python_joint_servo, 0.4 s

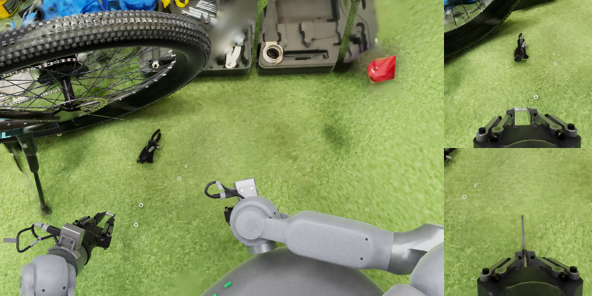R joints -62 67 -8 96 84 -24 70, 324 -161 69, 25 -11 -96, -40 -92 0, 4. L joints 44 -63 6 -69 -1 24 38, 494 102 89, 32 -49 -81, -84 -54 -1, 20. Camera 159 18 1390, 23 -17 -96, -60 -80 0
right.servo_j([-1.090, 1.176, -0.137, 1.669, 1.460, -0.415, 1.222])
right.gripper.move(0.004)
left.servo_j([0.760, -1.091, 0.107, -1.205, -0.020, 0.427, 0.657])
left.gripper.move(0.020)

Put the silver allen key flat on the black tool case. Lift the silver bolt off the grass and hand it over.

right.servo_j([-1.015, 1.002, -0.038, 1.705, 1.614, -0.469, 1.210])
right.gripper.move(0.000)
left.servo_j([0.747, -1.012, 0.162, -1.264, -0.025, 0.042, 0.852])
left.gripper.move(0.009)
